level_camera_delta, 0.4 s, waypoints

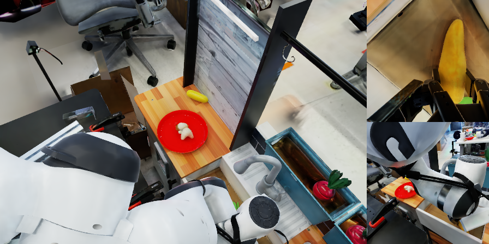R 174 938 210, 0 99 11, -99 -1 13, 35. Camera 972, 0 83 56, 100 0 0

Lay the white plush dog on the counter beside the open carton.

R502502502499499499514
